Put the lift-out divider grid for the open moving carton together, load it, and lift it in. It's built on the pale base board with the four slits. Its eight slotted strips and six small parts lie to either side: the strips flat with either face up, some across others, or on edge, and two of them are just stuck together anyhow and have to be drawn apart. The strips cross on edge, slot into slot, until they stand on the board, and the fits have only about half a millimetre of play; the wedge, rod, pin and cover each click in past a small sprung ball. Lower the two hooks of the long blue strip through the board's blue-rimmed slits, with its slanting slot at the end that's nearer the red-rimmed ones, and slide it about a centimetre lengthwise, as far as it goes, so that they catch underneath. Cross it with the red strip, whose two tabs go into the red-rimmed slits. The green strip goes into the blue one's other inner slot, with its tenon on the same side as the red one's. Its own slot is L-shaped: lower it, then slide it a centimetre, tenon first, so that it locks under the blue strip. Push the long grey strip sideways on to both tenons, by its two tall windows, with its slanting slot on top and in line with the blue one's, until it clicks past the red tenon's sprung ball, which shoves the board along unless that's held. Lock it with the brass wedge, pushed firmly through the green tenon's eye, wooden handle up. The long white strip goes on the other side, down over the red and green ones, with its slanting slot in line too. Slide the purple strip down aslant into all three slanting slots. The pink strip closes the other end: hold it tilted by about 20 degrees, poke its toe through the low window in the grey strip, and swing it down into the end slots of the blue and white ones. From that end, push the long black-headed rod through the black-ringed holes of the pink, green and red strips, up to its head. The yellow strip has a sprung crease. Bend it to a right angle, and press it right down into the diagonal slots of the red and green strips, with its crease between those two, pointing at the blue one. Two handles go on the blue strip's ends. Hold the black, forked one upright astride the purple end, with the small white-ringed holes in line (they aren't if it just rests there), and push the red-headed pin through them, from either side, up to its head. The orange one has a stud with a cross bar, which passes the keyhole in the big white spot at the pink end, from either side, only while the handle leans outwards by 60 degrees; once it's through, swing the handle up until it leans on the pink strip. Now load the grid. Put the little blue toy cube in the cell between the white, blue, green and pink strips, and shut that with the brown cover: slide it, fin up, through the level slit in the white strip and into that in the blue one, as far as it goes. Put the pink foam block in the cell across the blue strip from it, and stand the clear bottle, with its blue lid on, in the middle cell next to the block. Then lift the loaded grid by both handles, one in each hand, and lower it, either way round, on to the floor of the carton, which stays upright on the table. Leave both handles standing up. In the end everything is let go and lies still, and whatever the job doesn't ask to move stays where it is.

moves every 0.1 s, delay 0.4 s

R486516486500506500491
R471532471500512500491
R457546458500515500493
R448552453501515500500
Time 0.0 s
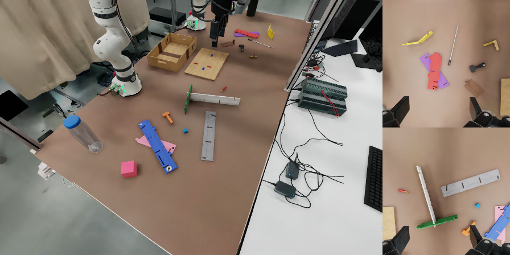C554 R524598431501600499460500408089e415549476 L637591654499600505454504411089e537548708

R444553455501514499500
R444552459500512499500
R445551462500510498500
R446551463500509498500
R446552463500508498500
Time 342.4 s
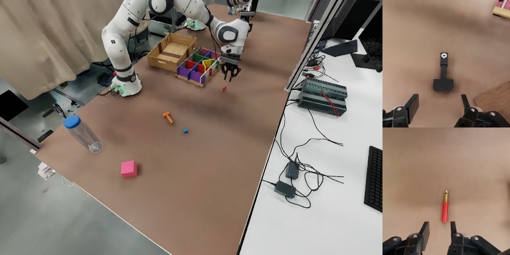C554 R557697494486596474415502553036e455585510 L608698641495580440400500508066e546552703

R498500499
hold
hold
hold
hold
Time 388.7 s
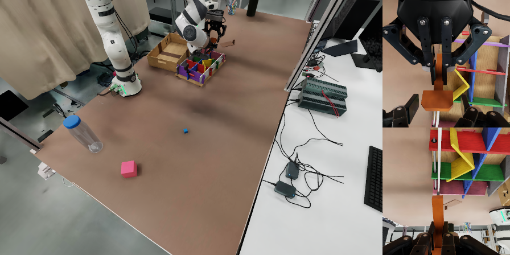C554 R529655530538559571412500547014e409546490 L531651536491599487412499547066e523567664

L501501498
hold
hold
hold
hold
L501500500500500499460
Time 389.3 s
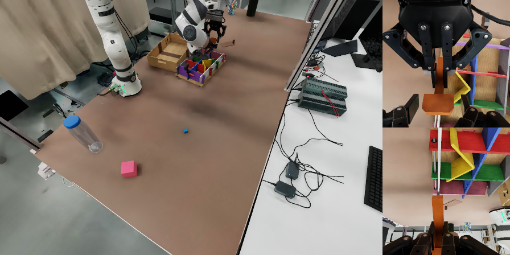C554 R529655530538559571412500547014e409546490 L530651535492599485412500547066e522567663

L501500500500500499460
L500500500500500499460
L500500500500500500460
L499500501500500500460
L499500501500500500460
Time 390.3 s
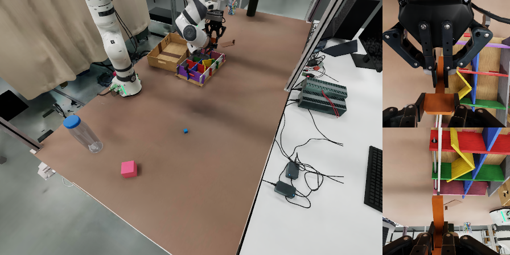C554 R529656530538559571412500547014e409546490 L531651535492599485412501548044e522567663

R499500501500500500520
R499500501500500500520
R499500501500500500520
R499500501500500501512
R499502501 L501498500
R499502501 L501497500
R499502501 L501497500
R499502501 L501497500
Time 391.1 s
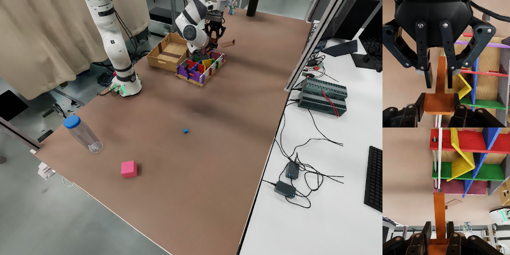C554 R529655530538559571412500547034e409546490 L530652535492599485412500548044e522567663

R499502501 L501498500
R500502500 L501498500
hold
hold
R494492488
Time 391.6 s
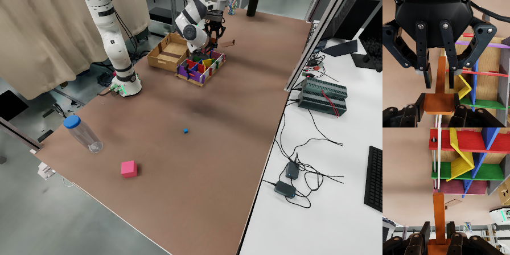C554 R529655530538559571412500547033e408546490 L530652535492599485412501548044e522567664

R487483476
R487470470498499499506
R488459469496498497506
R491462483495497496505 L503495507500494507490
R493472496494496496500 L505490513500489514490
R494483506492496497500 L508490523500484521490
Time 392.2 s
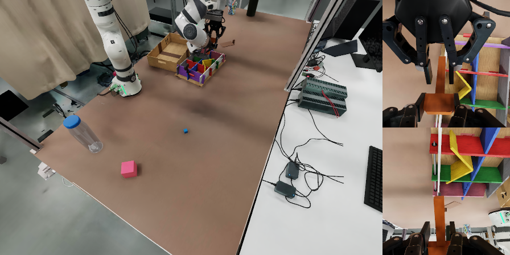C554 R528654527537561570411500546034e407545489 L530651535492599485412501548044e522567664

R497491510490496497500 L510492534501481524490
R498496517488495497500 L512498545503481526490
R499497523487494496500 L512503552504481526490
R498499531485493496500 L512509558505482527490
R498500537484492496500 L512512563505483527490
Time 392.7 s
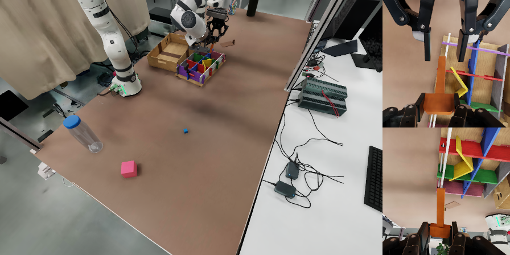C554 R526644523536565567409507542040e398544485 L534649537483597483408490538044e525565666

R495504545484492496500 L513516566506484527490
R493508550484491496500 L514518567506484527490
R491514555484491497500 L514520567507485527490
R489520557483490497500 L515522565507485527490
R489527560483490498500 L514525562508486527490
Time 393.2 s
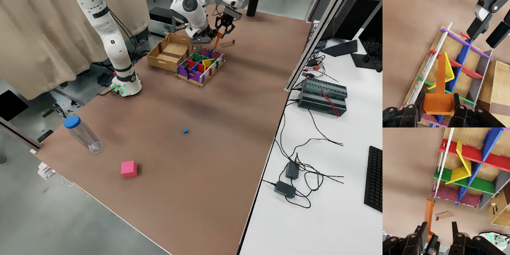C554 R524644536531577556406518528040e397543488 L543653557455587480411456510044e532559677

R489531561483489498500 L514527558509486527490
R492534562483489499500 L511529551510487527490
R496534563483488500500 L510532544510487527490
R501535564483488500500 L506536534511488527490
R504537565483487501500 L504539526512489527490
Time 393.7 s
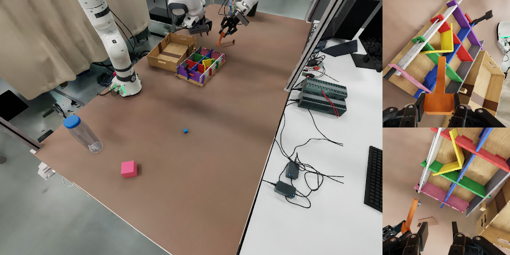C554 R517649556528586543404525512040e398544493 L551662580434573480428432489044e539557683

R506539561483486502500 L500541515512491525490
R507540556483486504500 L497542505511492523490
R509537545484488504500 L495535493507494516490
R511534536486489504500 L494529485503496510490
R511528525489491504500 L494521481501497506490
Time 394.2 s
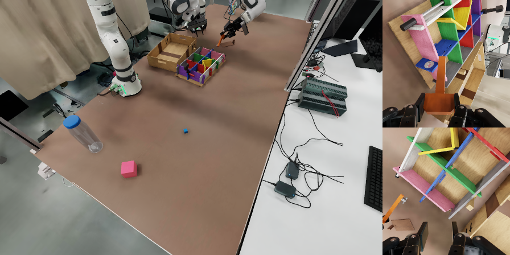C554 R510662582522594525404526486040e409548504 L553678601416550479458416465044e550564682

R511523518491493503500 L493515479500498503490
R510514511494496502500 L495508481
R508508506496498502500 L497505483
R506504503 L500503485
R505502501 L502502487
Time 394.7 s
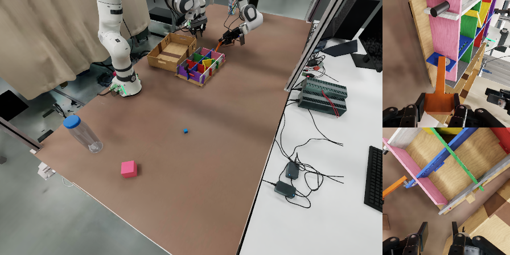C554 R510673595517598512407519470040e419554515 L551690602411540479471414458044e558573677

R505502500 L502503487499497500490
R504502500 L502503488
R504502501 L502504490
R503502501 L501504493
R501502501 L501503496
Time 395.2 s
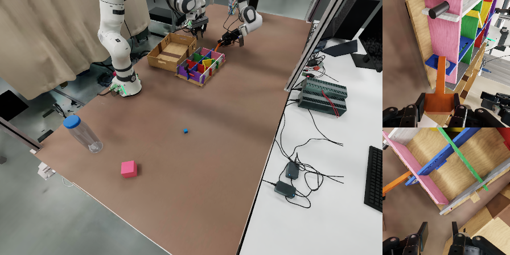C554 R511675596516598510407518468040e422557518 L549690600411540480471414458044e558574676

L500501498
hold
hold
hold
hold
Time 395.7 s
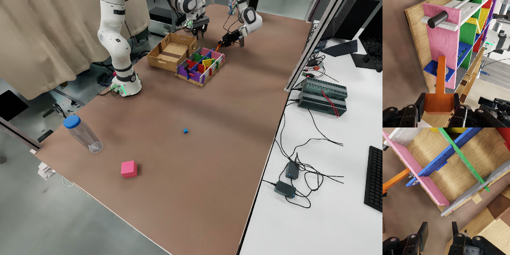C554 R512675596515599508407517468040e422557519 L550691597411539477472414458044e559575675

hold
hold
hold
hold
hold
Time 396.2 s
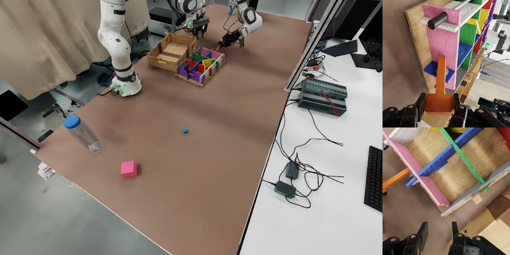C554 R512676596515599508407517467040e423558519 L550691597411540477472414458044e559576675

L500499503500502501490
L499499505501503502490
L497499507501503502490
L495499508501503502490
L495499508501503502490
L495499508501503502490
L496499508501503502490
L496499508501503501490
L497500508501503501490
L498500506
L499500504
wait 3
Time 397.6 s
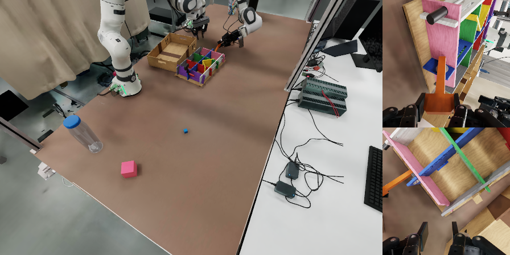C554 R512675596515599508407517467040e422557519 L548691599410539480472413458044e559576675

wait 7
L500499499
hold
L499499500
L498499500
L497499500
L497499500
L497499501
L496499500
L496498500
L496499501
L497499501
L497499502
L497499502
L496499503
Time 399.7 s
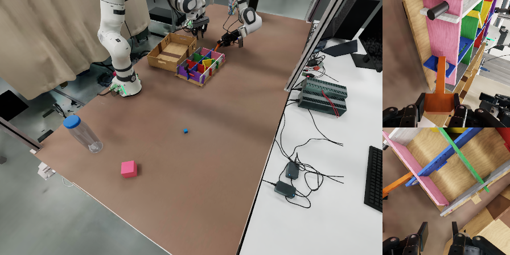C554 R512675596515599508407517467040e422557519 L548691599410538481472414458044e559576675

L495499504
L496499504
L496499503
L496499503
L496499503
L496499503
L497500503
L498500501
hold
L502500498
L502500498
L502500498
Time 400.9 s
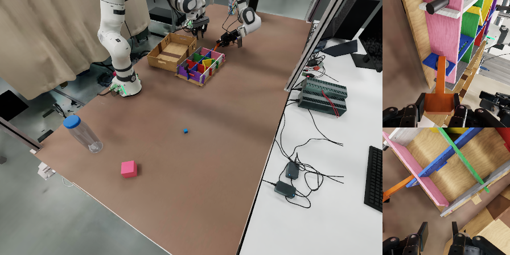C554 R512675596515599508407517467040e422557519 L546691601409538481473414457044e558575675

L502500498
L502500498
L502500498
L502500498
L502500498
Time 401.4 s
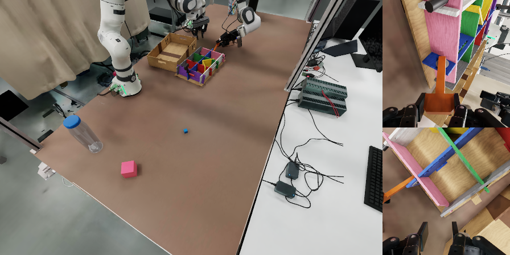C554 R512675596515599508407517467040e422557519 L546691601410539481472414458044e558574675

L502500498
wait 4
L498500501
L496500502
L495500503
L494500503
L495501504499501501490
L495501504498501501490
L495500503500500500490
L495498502502500499490
L495499502
L496499502501500500490
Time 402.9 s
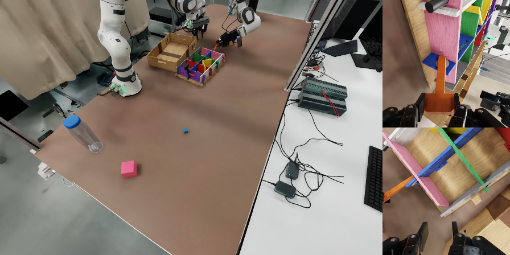C554 R512675596515599508407517467040e422557519 L546691601410538480472413459044e558574675

L496500502
L496500502
L496500502
L496500502
L496500502
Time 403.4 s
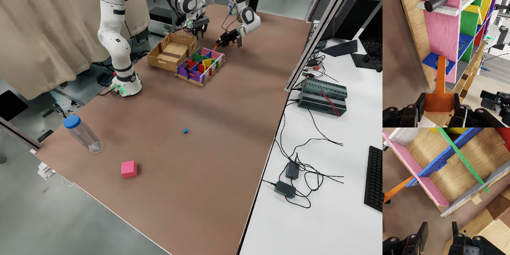C554 R512675596515599508407517467040e422557519 L546691601410538480472413459044e558574675

L496500502
L497499501
L498499501
L498499501
L498499501
L498499501
L498499501
L498500501
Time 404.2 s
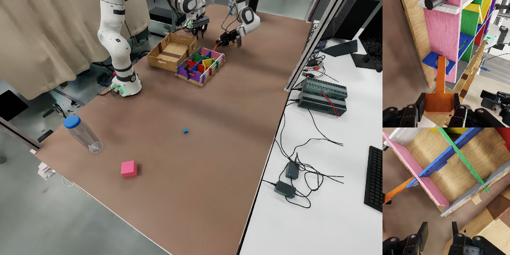C554 R512675596515599508407517467040e422557519 L545691601410538480472413459044e558574676

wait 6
L499499500501501499490
L498498499503501498490
L498496499505501496490
L497495498507501494490
L497494497509501492490
L497493497510501491490
L497493496511502491490
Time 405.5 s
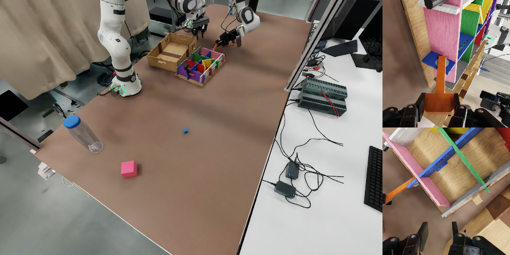C554 R512675596515599508407517467040e422557519 L545690601410539480473414456044e556573676

L498493495511501490490
L499493495511501490490
L501493495511501490490
L502496496507501493490
L503498497504501495490
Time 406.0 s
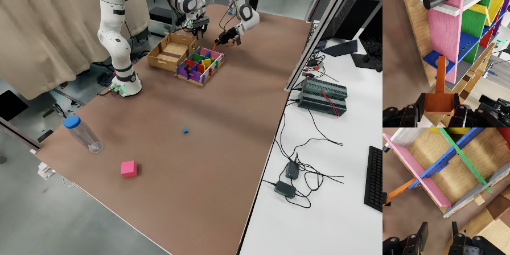C554 R512675596515599508407517467040e422557519 L543688600413547486467422447044e553569676

L505499498502500497490
L506500499
L507500499
L507500499
L507500499
